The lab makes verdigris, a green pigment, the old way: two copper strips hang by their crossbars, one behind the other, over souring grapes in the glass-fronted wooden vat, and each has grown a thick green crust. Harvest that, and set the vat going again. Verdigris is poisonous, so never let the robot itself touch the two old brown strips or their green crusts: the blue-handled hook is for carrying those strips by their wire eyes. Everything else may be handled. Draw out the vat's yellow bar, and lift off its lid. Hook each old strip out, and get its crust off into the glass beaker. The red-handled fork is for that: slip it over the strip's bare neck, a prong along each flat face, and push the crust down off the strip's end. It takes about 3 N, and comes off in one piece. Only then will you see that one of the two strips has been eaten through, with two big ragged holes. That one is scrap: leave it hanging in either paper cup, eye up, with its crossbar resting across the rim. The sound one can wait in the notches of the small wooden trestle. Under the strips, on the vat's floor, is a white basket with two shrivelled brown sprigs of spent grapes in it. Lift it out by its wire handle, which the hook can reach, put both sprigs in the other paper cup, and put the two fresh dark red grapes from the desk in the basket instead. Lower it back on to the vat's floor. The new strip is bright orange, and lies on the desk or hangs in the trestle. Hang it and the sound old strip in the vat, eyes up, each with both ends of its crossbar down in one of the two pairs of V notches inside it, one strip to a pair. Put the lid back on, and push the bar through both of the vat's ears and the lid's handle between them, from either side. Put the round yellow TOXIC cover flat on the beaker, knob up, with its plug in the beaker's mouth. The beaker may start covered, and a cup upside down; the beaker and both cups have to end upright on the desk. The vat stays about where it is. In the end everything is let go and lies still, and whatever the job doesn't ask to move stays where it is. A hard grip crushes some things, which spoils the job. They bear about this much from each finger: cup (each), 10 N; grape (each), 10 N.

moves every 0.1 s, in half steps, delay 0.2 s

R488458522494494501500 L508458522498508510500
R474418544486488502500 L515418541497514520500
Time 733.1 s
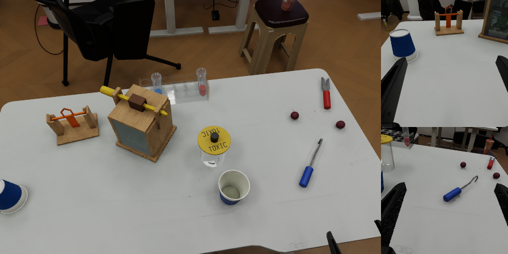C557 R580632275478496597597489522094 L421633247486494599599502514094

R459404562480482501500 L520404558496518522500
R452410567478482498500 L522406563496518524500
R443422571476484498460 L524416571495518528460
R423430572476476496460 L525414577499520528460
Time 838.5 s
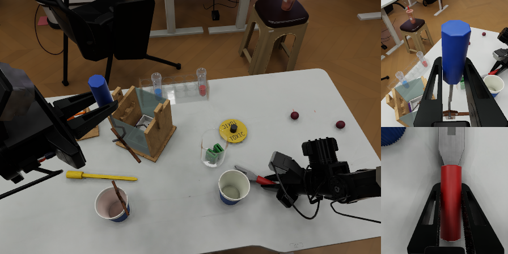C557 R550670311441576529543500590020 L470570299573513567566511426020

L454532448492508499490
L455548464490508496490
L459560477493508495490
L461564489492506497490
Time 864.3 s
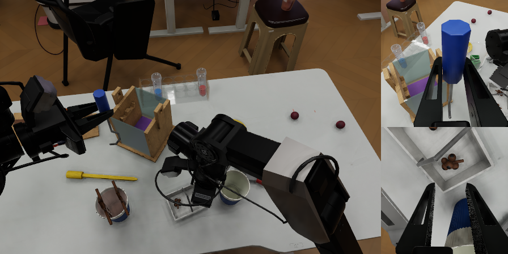C557 R506661297490599491513510599032 L460598320576519562563501422020

R485534504502478500500
R488540500500490500500
R490544496
R497530495500500500495
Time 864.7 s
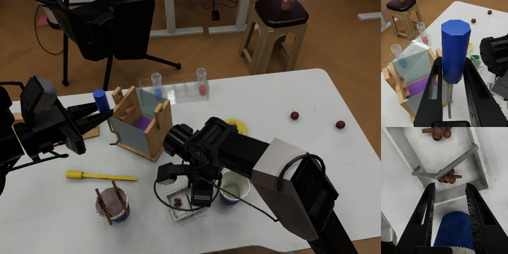C557 R503666298489599491500509600032 L460598320576519562563501422020

R501512496500498498495
R500502498500500500495
R500500498500500500495
R500498500500500500495
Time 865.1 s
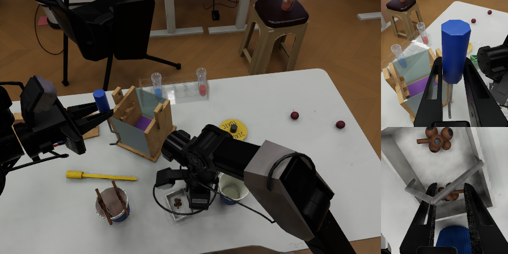C557 R503670298490599491500509600027 L460598320576519562563501422020

R500498500500500500495
R500500500500500500495
R500500498500500500508
R506468503
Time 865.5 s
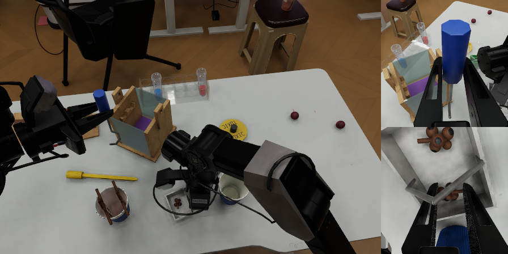C557 R503670298490599491500509600026 L460598320576519562563501422020

R511436506
R513416508501498504500
R515408509503496509500
R529408495506486515500
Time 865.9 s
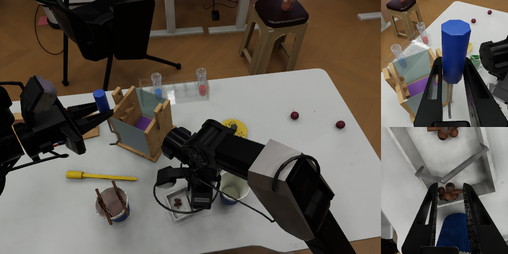C557 R505661297492599489498511599026 L460598320576519562563501422020

R540408482506476523500
R551406476506472523500
R552412480508472522500
R554426491509470518500
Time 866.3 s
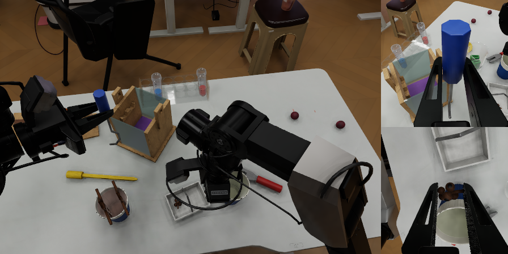C557 R511643295480598491481506598026 L460598320576519562563501422020

R557436500509470516500
R551484523512482500500
R541524535513492486500
R527540531507496485500
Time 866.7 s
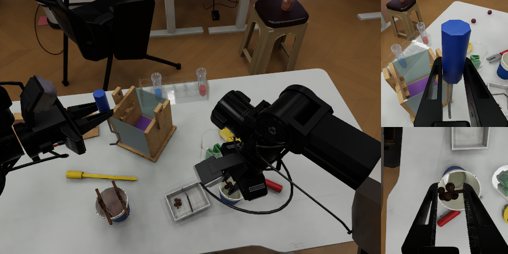C557 R522632294474596493461496592026 L460598320576519562563501422020

R514540523502502486500
R509536516502506486500
R504534511500504488500
R503528509499504492500
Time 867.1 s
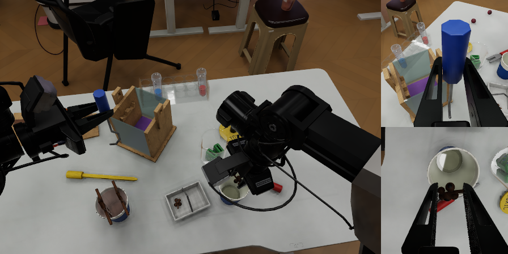C557 R526640300485599497460496592026 L460598320576519562563501422020

R501522506501504494500
R501518506501502494500
R501516504499502494500
R501518506499502494500
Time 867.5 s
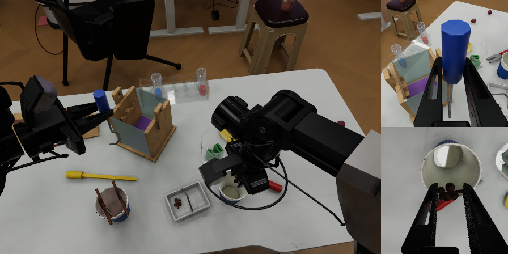C557 R526643301489599498462498592026 L460598320576519562563501422020

R499518506501502494500
R499514504
R500508502
hold
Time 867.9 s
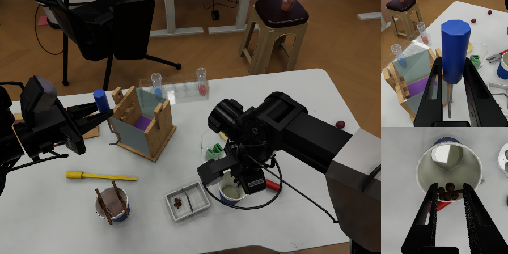C557 R526646302492600498463499593026 L460598320576519562563501422020

hold
hold
R500522502
R498542500
R501552496
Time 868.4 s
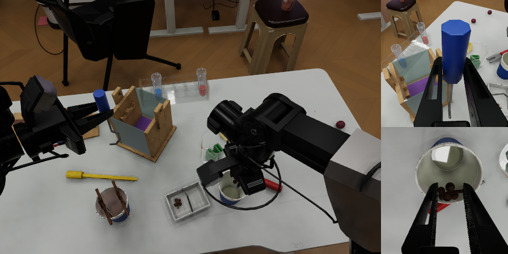C557 R526648302492600499463498593026 L460598320576519562563501422020

R499554496
R499554496
R499554496
R501534496499502496514
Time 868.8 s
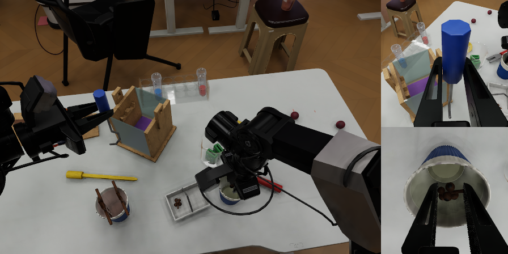C557 R525659302492600499463498593026 L460598320576519562563501422020

R501512496498500498508
hold
hold
hold
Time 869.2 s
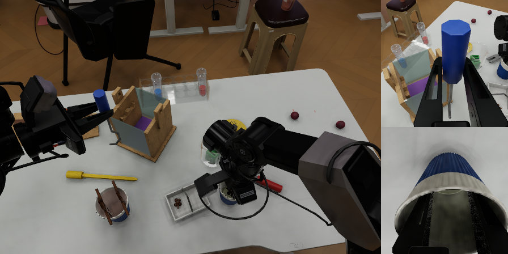C557 R526663302494600498464500593034 L460598320576519562563501422020

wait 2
R502460500
R506420501
R506394511506500501500
R508390515510500500500
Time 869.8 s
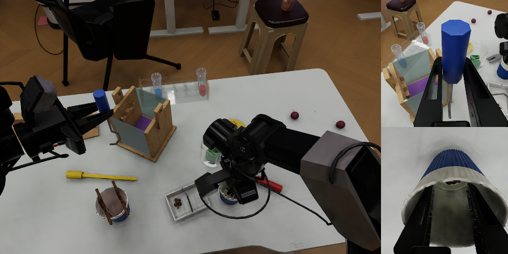C557 R526654301495600496463502593034 L460598320576519562563501422020

R524428537515500496500
R537462555517498495500
R548482561516500491500
R532490540511502494500
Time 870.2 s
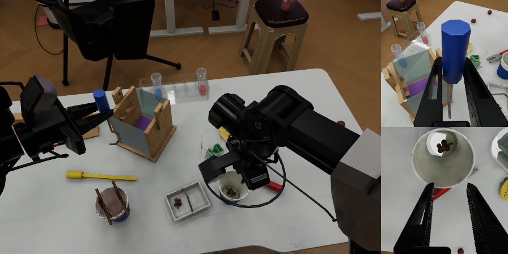C557 R532640308498600507461493592034 L460598320576519562563501422020

R530500540509500495516
R540506551509498493516
R548508561512500492509
R537510545507500493500
